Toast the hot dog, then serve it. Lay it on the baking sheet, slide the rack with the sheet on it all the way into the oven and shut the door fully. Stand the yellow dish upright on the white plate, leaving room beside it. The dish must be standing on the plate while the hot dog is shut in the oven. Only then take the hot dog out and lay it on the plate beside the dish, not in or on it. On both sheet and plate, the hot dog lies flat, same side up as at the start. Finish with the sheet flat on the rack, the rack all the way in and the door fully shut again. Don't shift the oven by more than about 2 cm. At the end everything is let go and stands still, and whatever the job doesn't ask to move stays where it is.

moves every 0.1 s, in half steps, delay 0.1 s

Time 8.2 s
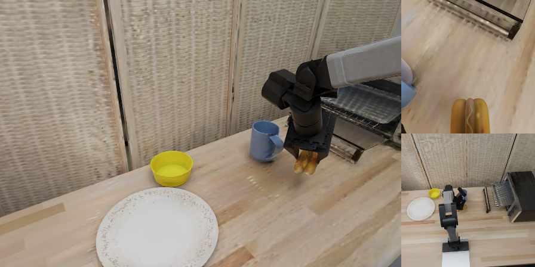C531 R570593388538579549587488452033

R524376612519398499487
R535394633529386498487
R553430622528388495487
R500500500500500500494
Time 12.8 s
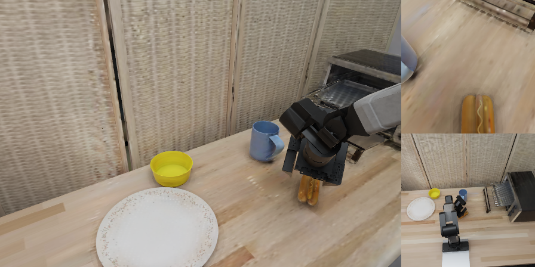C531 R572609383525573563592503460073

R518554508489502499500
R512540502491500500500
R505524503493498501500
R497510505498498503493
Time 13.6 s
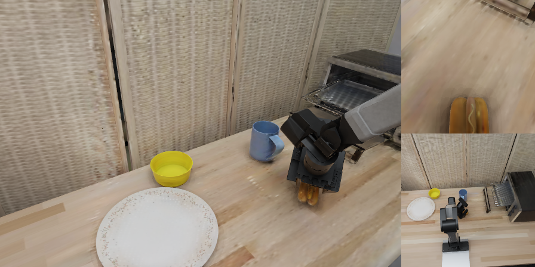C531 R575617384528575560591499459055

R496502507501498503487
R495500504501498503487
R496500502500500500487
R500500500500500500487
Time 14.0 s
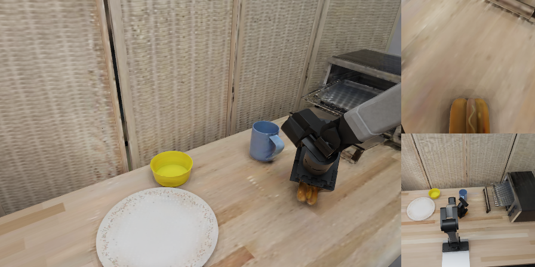C531 R575617385526576560591500459044

R500500500500500500493
R500500500500500500493
R500500500500500500493
hold
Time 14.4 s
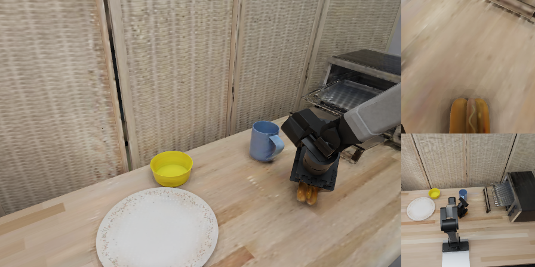C531 R574617385526576560591500460044

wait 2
R514488480491500492490
R530476459480500486490
R536452449476500482490
R538428445476500482490
R528388458480496486490
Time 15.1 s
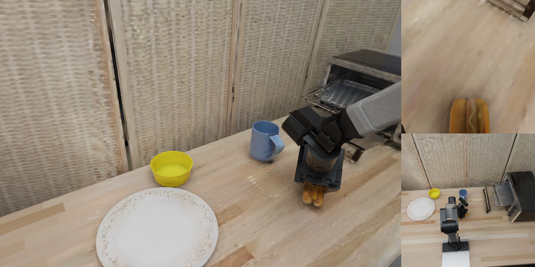C531 R577614381530579554591493460044

R520362465484490488490
R501344503490468497490
R486340533498446503490
R495360582511420501490
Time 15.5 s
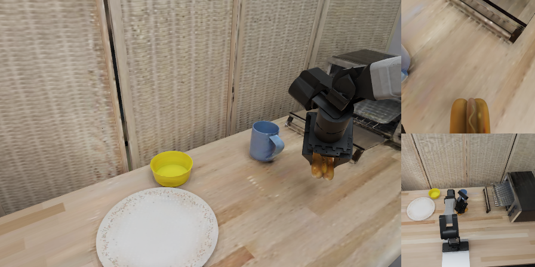C531 R576592382526579555594492467044

R506376620522398498490
R537420634523394492490
R551446641526392490490
R562478629518400489490
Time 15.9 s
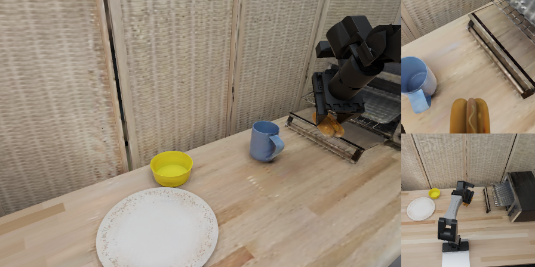C531 R582575400502576565600495502044

R567496614509408489490
R570496604505422491490
R575492600506436494490
R569488581505466496490
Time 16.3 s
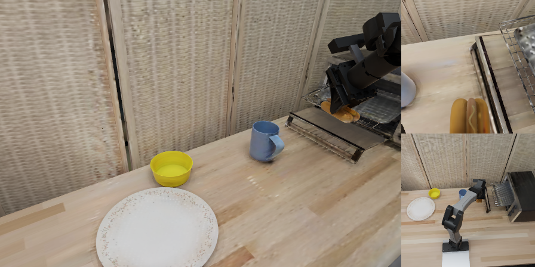C531 R599577420482575563593491536044

R565488564501492498490
R532492529
R508492509
R494496494
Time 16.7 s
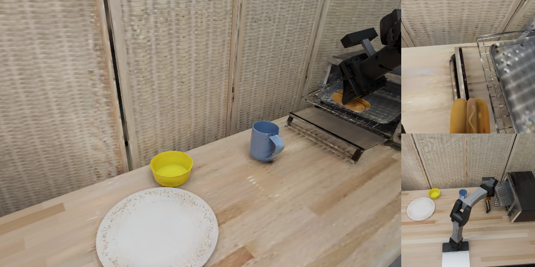C531 R610576432480574564591489540044

R493496492
R494494494
R494494494
R495494497
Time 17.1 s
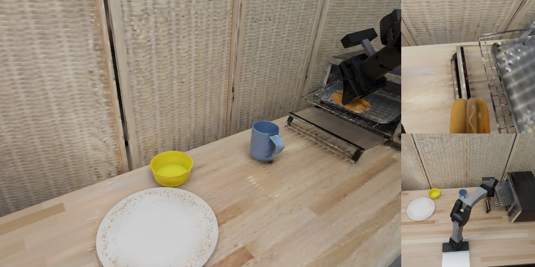C531 R610576431480575563591490541044

R497496498
R497496498
hold
hold
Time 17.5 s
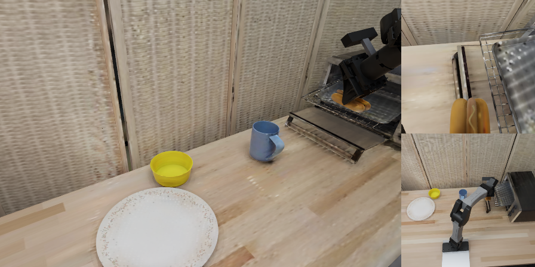C531 R609576431479575563591490541044

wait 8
R514504512498496499490
R526510526496492500490
R553520548492492502490
R572540559486496504490
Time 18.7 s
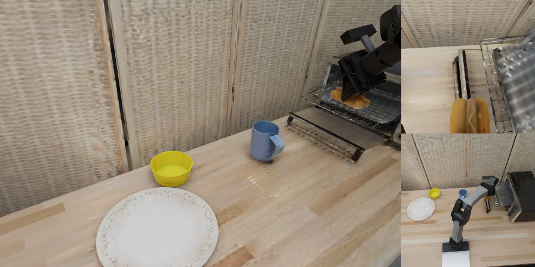C531 R610574434477574563589489544044

R593550564485500503490
R593550564486502504490
R584540571495502502490
R578534578504502500490
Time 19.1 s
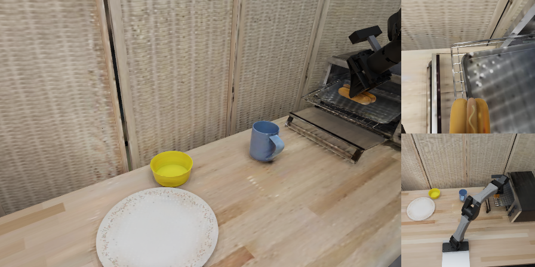C531 R623577448477575562589491544044

R558540560508504498490
R543550545508504498490
R524570511497504501490
R516586495491504504490
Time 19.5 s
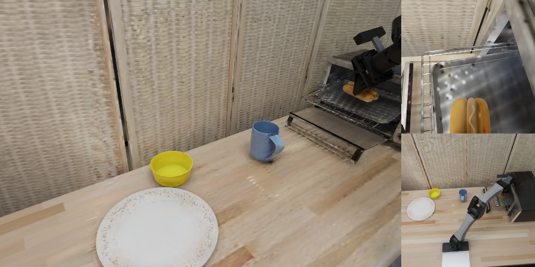C531 R631579457479572566590487543044

R514582487488504505490
R515558490491504504490
R518532501497504501517
R519524504499504502517
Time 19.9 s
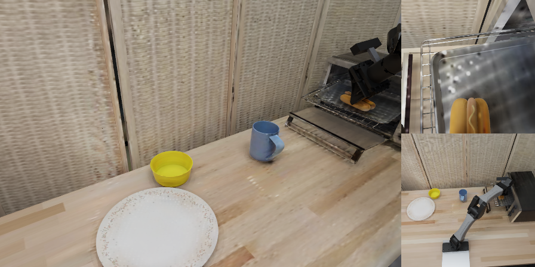C531 R630587456478575563590490543045

R518524501497504501514
R518526501
R516526500
R512524500
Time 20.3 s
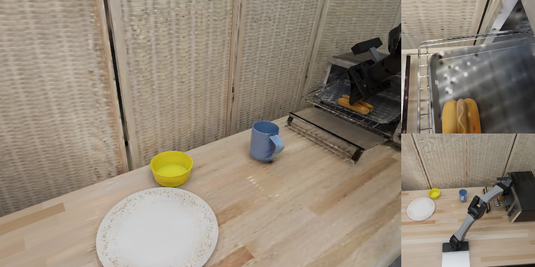C531 R632587456479574563590490543060

R505516498
R501506498
hold
hold
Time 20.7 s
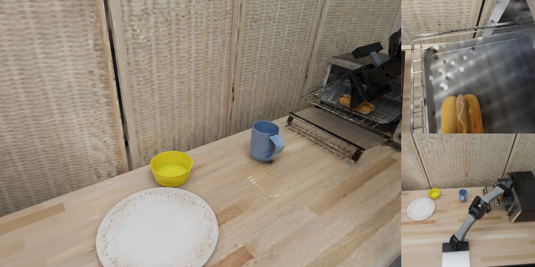C531 R633590456479575563590491542060

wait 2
R494488478492500502500
R487476458483500506500
R487450454484500505500
R491420458488502500500
R507394472503506483500
R520380477511510469500
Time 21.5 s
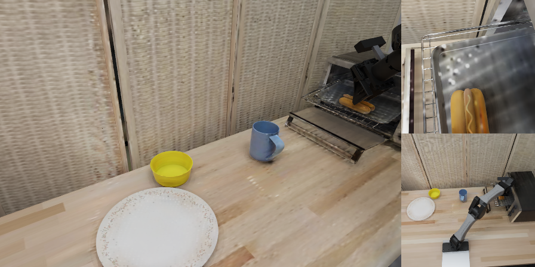C531 R632584453479578559591493542060

R524394474514514443493
R521396475518518419493
R487424458511516407487
R468448452505514402487
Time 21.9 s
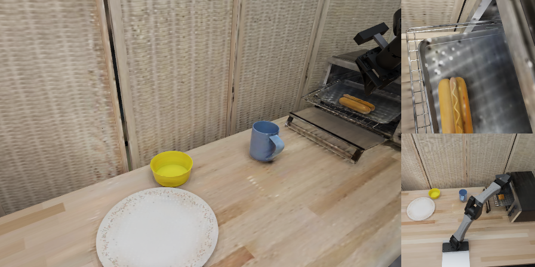C531 R635574448503579561588469535049

R456468443500514406487
R458480435497516408487
R452484438499512417487
R441484446502508423487
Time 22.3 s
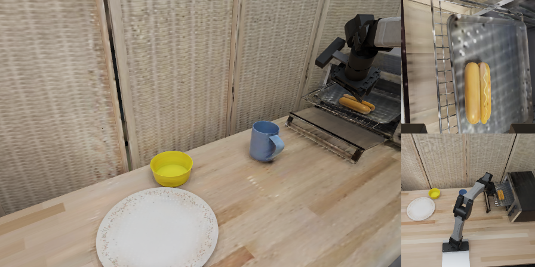C531 R622577438537574556567437539021

R440506468508498445490
R445528487511492465489
R469544506511492485500
R488552521512492500496
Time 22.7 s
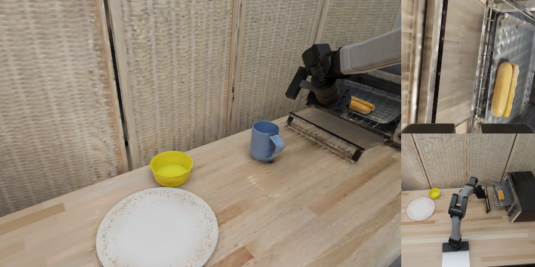C531 R610586431552565556546424546002

R501560526508492502500
R506578522502492501500
R523576520491490500500
R537562523487488499500
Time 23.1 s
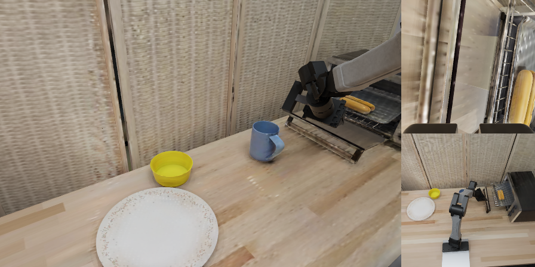C531 R610597432552563558544423546000

R551532531488490500500
R557512537493490501500
R557496546495492502500
R554486556498492503500
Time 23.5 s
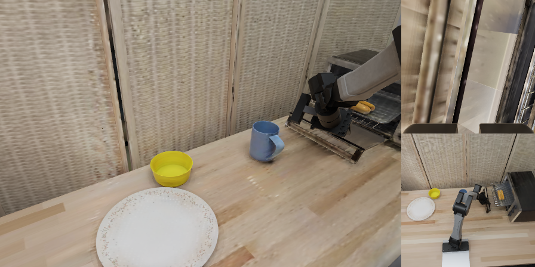C531 R620605434552567553543426552000

R553480560500492504500
R557482553496492502500
R559488547494492503500
R562486549493492501500
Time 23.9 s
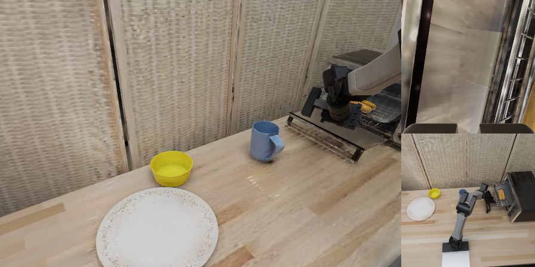C531 R629603442551567553544426551000

R566482549495492502500
R567482547495494502500
R567480547497494501500
R567476547499496502500
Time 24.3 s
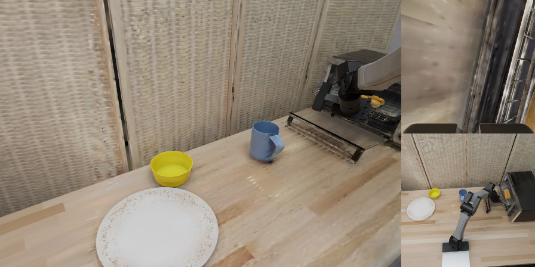C531 R640601449550568553544427552000

R558478540500498500500
R548482534
R535492524
R529500518495496502500
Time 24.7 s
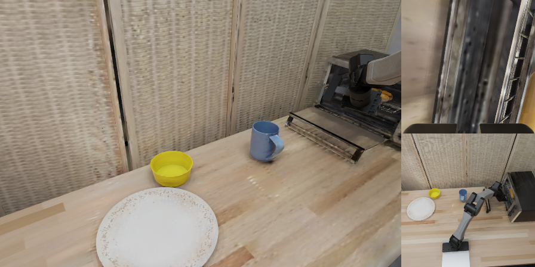C531 R649598455552567554545426550000

R529498518496496502500
R532496520
R535490524502498501500
R535482527505500498500
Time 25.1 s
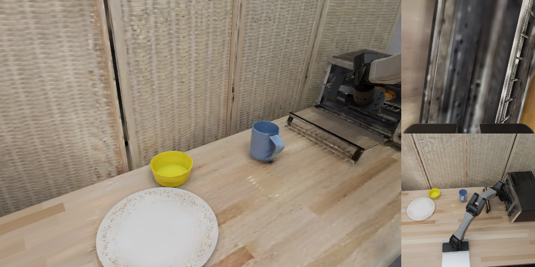C531 R654598458551567553545426550000

R509482505510506499500
R484480484512510500500
R439496438504520505531
R401502394494526510531
